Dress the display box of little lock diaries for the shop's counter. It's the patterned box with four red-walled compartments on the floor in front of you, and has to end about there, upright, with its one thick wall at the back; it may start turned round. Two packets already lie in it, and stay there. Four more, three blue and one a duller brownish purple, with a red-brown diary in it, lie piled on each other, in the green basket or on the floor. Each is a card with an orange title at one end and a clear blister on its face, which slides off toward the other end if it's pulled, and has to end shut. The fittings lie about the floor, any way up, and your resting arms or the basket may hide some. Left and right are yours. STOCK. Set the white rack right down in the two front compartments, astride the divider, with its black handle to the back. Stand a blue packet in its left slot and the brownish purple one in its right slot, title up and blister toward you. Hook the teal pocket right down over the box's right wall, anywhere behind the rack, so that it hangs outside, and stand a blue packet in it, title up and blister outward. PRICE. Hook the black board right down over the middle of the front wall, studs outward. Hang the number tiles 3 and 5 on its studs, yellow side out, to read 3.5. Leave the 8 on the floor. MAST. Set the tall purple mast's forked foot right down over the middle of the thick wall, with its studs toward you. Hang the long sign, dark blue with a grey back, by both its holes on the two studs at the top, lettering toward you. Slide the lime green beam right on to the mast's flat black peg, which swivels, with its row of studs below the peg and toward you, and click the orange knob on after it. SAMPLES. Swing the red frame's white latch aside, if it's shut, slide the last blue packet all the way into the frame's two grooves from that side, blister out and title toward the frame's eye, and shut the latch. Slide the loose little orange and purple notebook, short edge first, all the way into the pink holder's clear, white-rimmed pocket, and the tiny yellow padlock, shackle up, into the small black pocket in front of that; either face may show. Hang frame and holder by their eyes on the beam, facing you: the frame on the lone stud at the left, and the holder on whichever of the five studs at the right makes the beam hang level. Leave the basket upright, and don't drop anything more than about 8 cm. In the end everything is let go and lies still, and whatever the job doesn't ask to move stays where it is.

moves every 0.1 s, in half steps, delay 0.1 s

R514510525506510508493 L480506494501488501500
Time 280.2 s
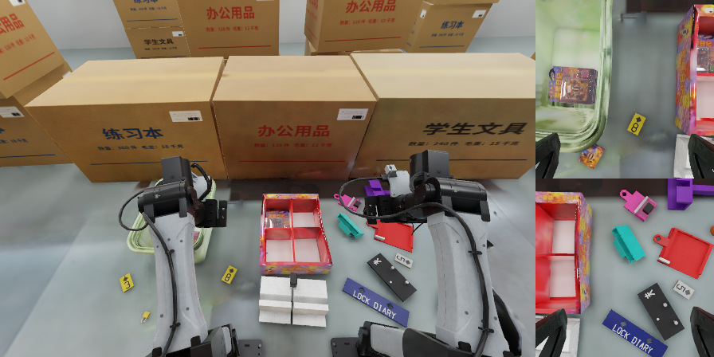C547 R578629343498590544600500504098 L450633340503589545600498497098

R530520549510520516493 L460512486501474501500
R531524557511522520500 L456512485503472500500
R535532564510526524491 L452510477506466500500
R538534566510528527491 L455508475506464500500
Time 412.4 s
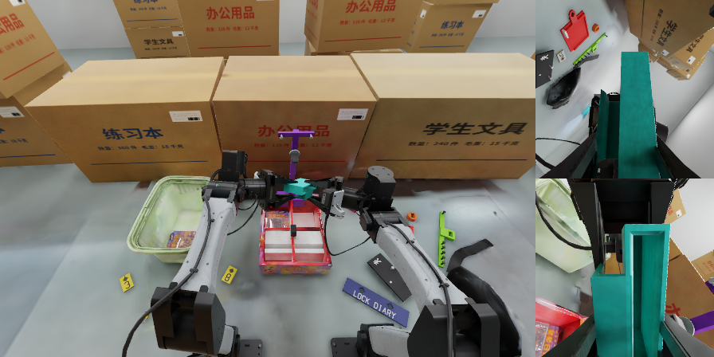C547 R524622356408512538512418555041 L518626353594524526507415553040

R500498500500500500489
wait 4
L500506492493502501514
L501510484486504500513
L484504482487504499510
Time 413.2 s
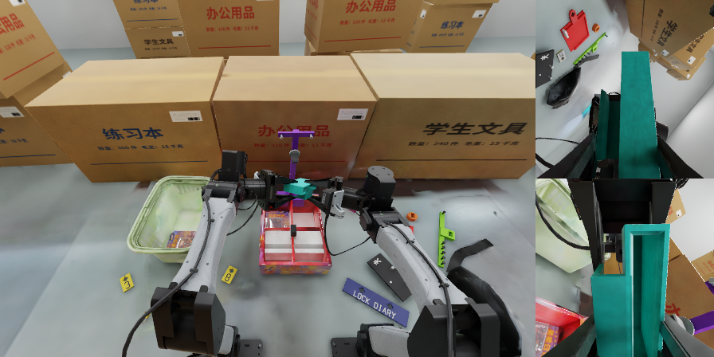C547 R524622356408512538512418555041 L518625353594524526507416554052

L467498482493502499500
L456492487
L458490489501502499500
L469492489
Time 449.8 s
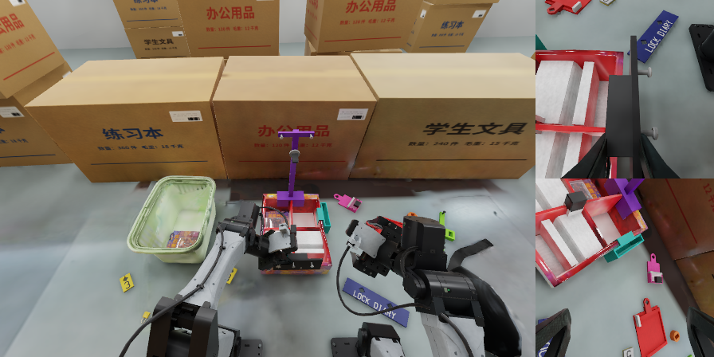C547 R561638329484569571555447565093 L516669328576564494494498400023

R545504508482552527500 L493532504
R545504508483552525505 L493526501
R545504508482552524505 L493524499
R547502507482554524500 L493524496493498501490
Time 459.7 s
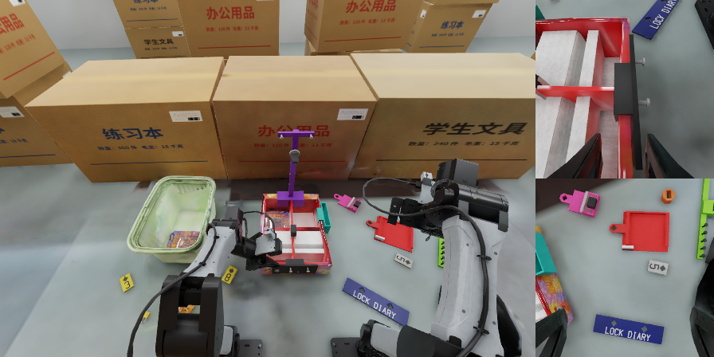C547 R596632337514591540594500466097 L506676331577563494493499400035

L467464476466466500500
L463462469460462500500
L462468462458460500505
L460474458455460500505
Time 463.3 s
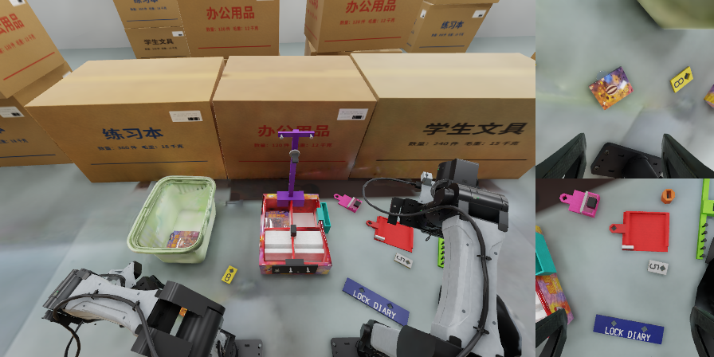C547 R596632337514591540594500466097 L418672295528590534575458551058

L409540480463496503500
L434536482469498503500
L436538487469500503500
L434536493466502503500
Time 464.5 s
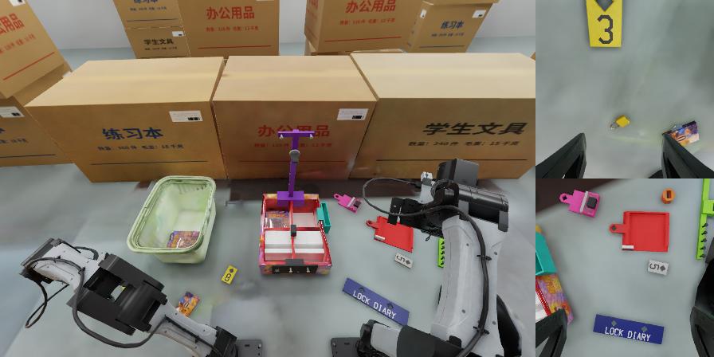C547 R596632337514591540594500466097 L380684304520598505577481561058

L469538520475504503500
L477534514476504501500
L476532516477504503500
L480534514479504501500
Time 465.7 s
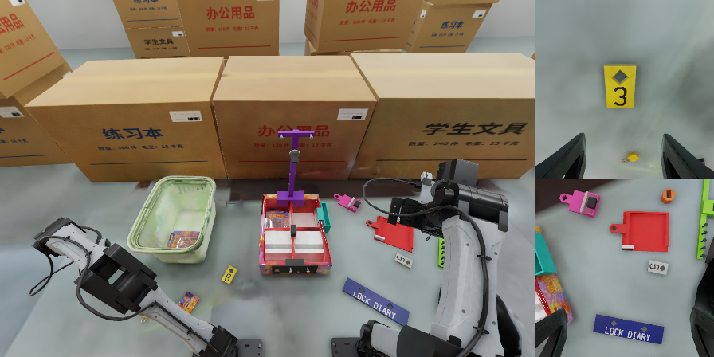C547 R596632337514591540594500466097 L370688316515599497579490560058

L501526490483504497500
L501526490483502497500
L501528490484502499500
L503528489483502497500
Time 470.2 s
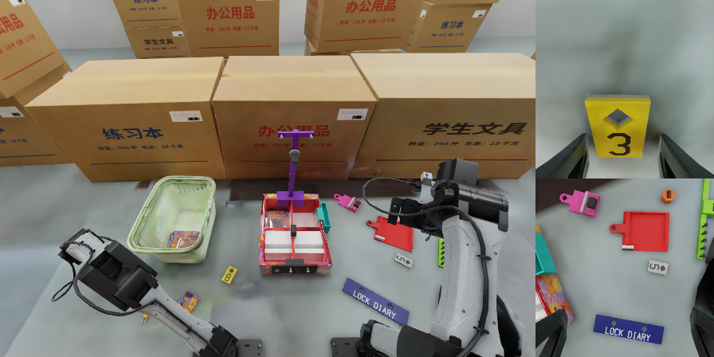C547 R596632337514591540594500466097 L372705313515598489580494560054

L499508499
L500506500
L511504494496500493468
L521502487494500489468
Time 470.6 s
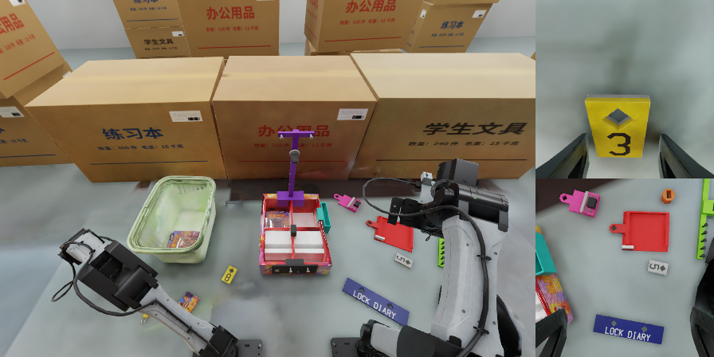C547 R596632337514591540594500466097 L372705313515598489580494560039

L518474490494500489483
L517444491497500489489
L513418490499490493489
L506404489503478500489
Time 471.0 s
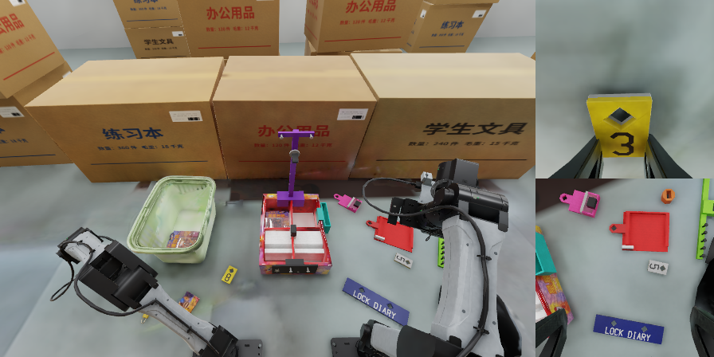C547 R596632337514591540594500466097 L372700313517598489579494560033

L514398480504464501490
L521388473504452504490
L527376473506446508490
L534372474506442511490
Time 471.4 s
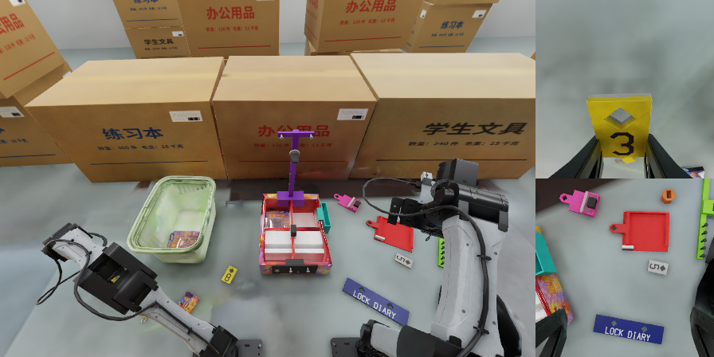C547 R596632337514591540594500466097 L374689309516598492567495574033

L554374477504442513490
L572380479503442514490
L589404479500450511490
L593424480497460508490
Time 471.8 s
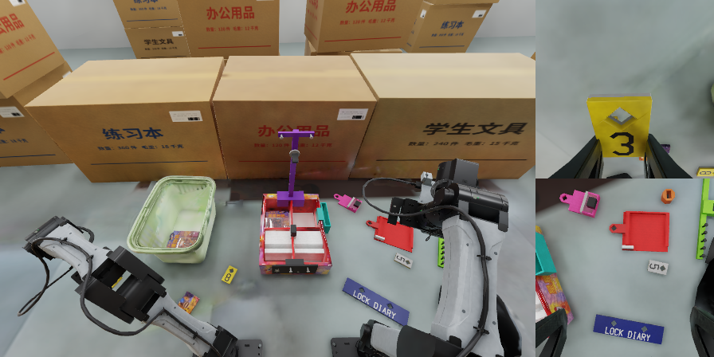C547 R596632337514591540594500466097 L382672305508600498544498590033

L590440489494468508490
L565458494494478506490
L565466491493484507490
L572470487492488508490
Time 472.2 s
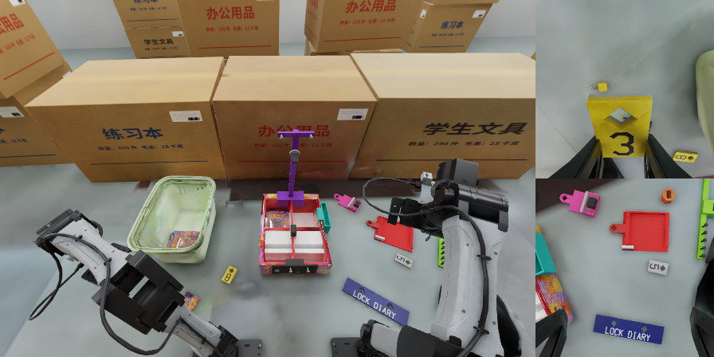C547 R596632337514591540594500466097 L394665304505600498534500594033

L586468487490490513490
L565466491493494513490
L561470493493498516490
L566480490492502514490
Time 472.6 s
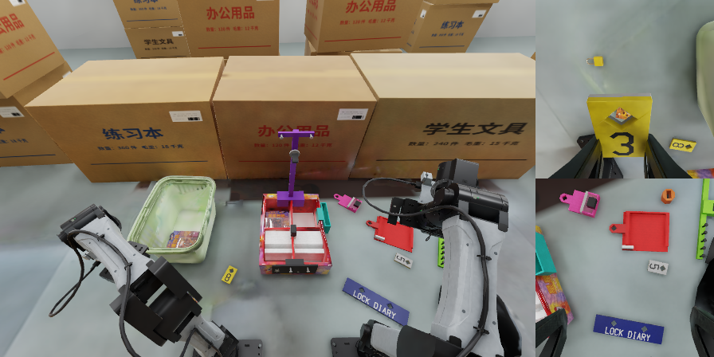C547 R596632337514591540594500466097 L407662304501600495532504595033

L582486489489506514490
L562480491492506514490
L558482493494510517490
L562488491492514517490
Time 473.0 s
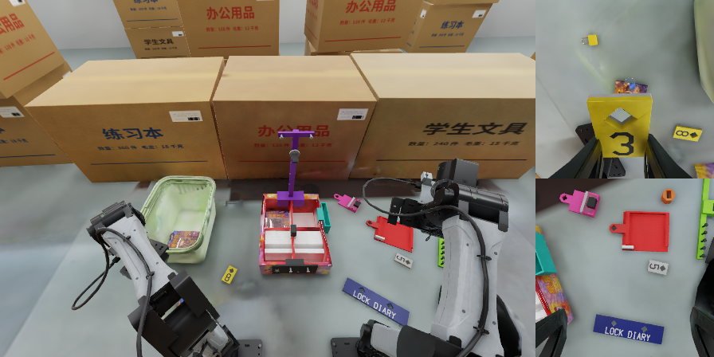C547 R596632337514591540594500466097 L419660304496600492537509593033

L579494494492522517490
L554488494494514514490
L549490493497518517490
L555496493494524520490
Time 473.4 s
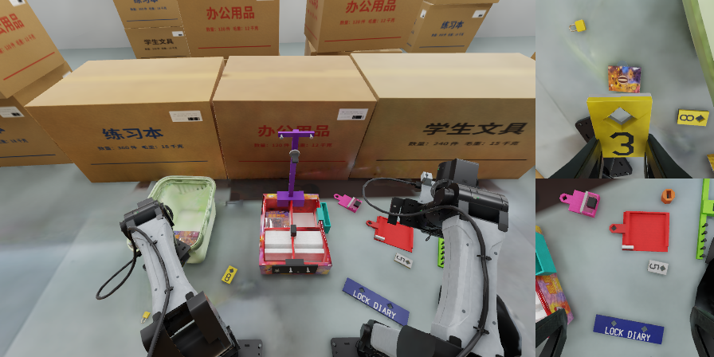C547 R596632337514591540594500466097 L430661305489599492547513587033

L552498493494524517490
L554494497497530520490
L551496497499532521490
L561500498499540521490
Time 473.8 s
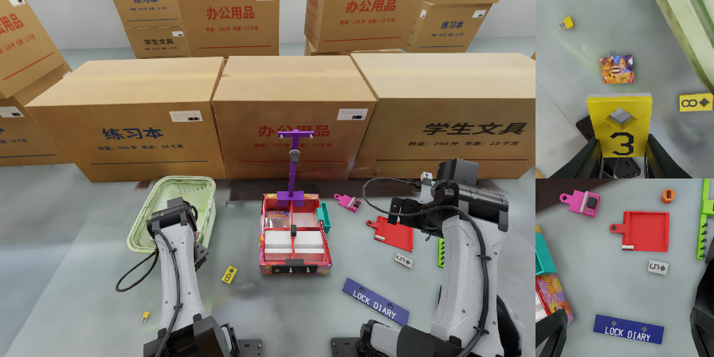C547 R596632337514591540594500466097 L441662306481598493563518576033

L559500500503542523490
L552500501504540524490
L550500504507542524490
L547500507510542524490
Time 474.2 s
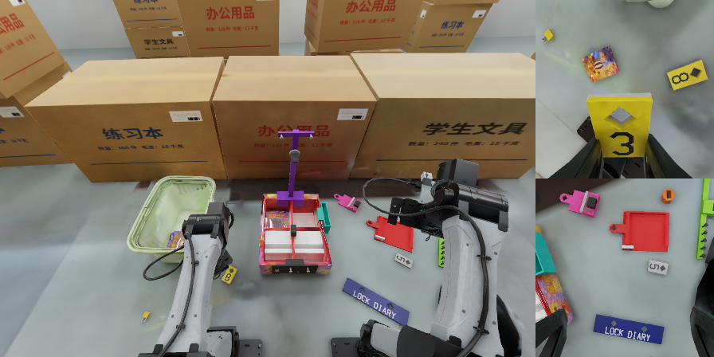C547 R596632337514591540594500466097 L453664308473596500580523555033

L544500510511540523490
L545502511514540523490
L547502515517540523490
L551502517521540521490
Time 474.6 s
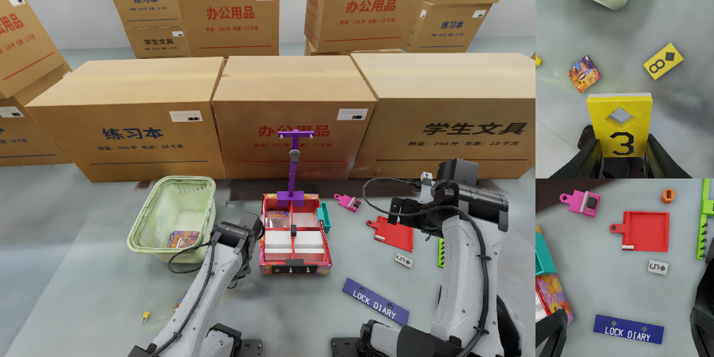C547 R596632337514591540594500466097 L463666310467594512590528533033

L552502518525540520490
L558502521530540518490
L561502524534538517490
L569504527538536515490
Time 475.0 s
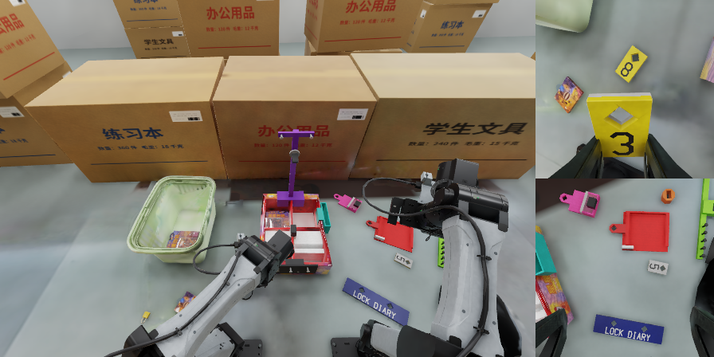C547 R596632337514591540594500466097 L475669311466589530594532511033

L572506527541532513490
L551502525533520510490
L552502527537516506490
L561502527541518504490
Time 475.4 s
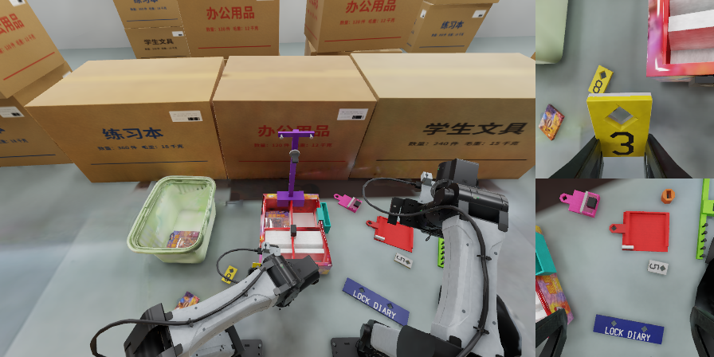C547 R596632337514591540594500466097 L485672314469583547594535500033

L559502523538518507490
L567506521542514503490
L571506523549512499490
L558502518545510497490
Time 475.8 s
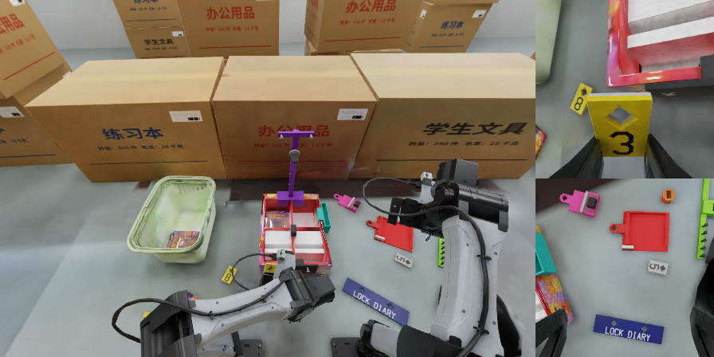C547 R596632337514591540594500466097 L496676314474574562593537494033

L559504517549508493490
L562504517555506487490
L566510513559508483490
L562512511561506479490
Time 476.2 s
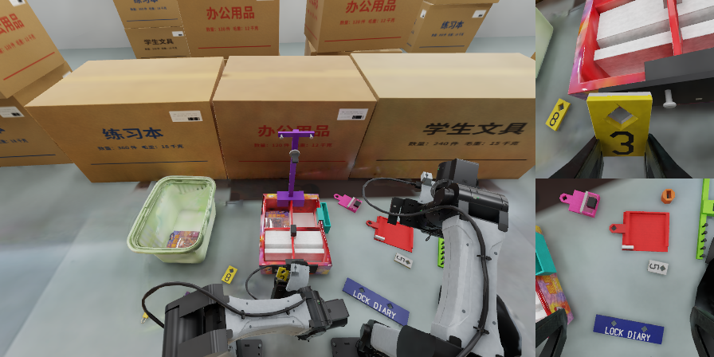C547 R596632337514591540594500466097 L506681314480561577593536495033

L554506511562506472490
L548502508562506466490
L538498504559508463490
L533496501557508460490
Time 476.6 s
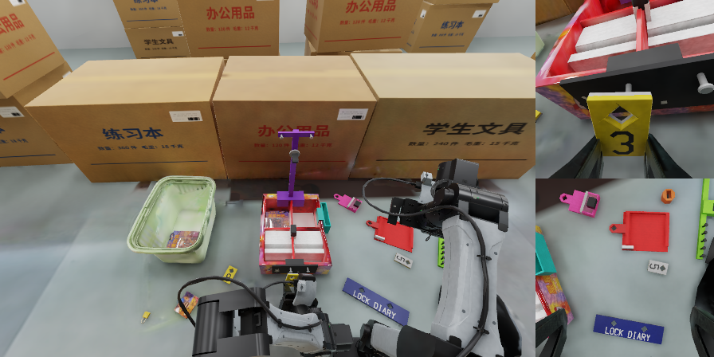C547 R596632337514591540594500466097 L511687314489542590597526500033

L525494500552510456490
L521494499548510457490
L517490497540508463490
L514486503530506476490
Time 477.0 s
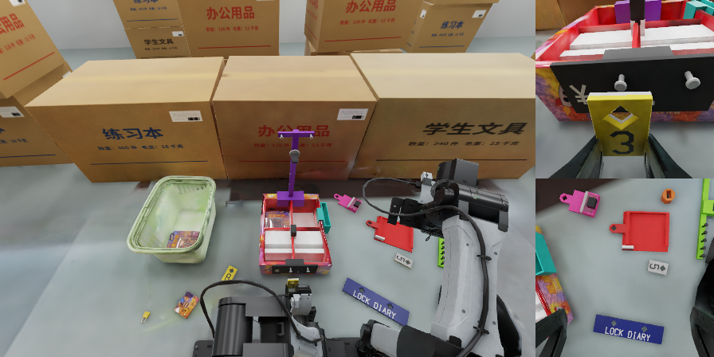C547 R596632337514591540594500466097 L512690313499526597600508500033

L508484508523506486490
L500486514518504496490
L500486514514504500490
L504480516514504500490
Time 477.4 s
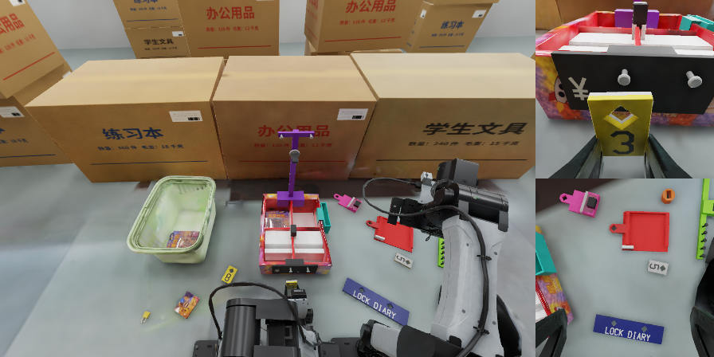C547 R596632337514591540594500466097 L511692313502521598600502498033

L506476511513502501490
L510476507511502503490
L511476506513502504490
L511478506513502504490
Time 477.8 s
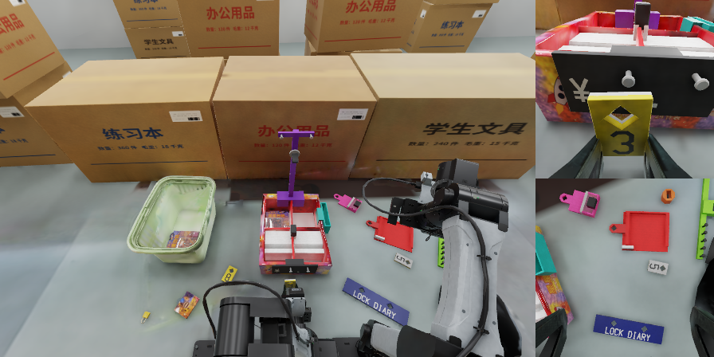C547 R596632337514591540594500466097 L511692314503520598600500497033

L508478506511500506490
L504478504511500506490
L501480504508500506490
L503486503507500504490
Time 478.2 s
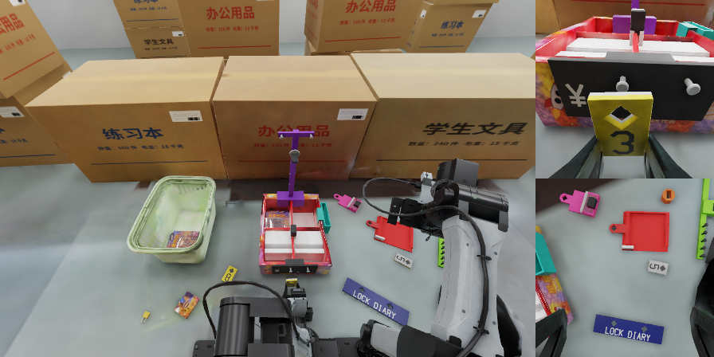C547 R596632337514591540594500466097 L512691315503517599600501497033

L501492501
L501496501
hold
hold
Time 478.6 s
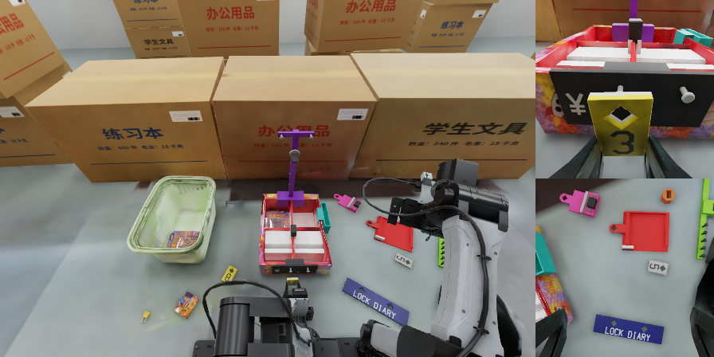C547 R596632337514591540594500466097 L512689315503515599600503497033

hold
hold
L506502503499500493490
L510502507497500486490
L514502508496502482490
